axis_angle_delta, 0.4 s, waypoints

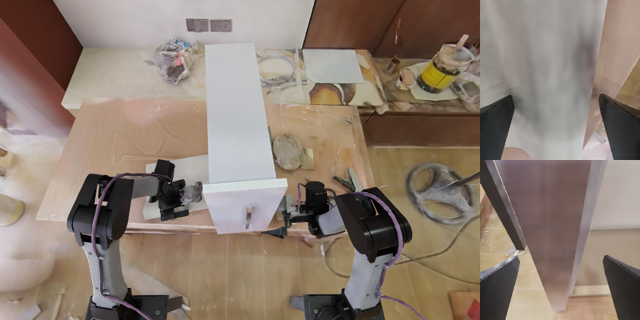R 268 -87 131, -4 99 -15, 100 4 1, 87. L 343 252 19, 3 -23 -97, -98 -19 2, 87. Camera 63 0 977, 45 -1 -89, 0 -100 1

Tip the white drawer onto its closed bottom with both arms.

right position: 0.2 0.0 -0.2; rotation: -0.30 0.60 -0.74 3.4
left position: -0.1 0.0 0.0; rotation: 0.53 0.85 0.00 0.1
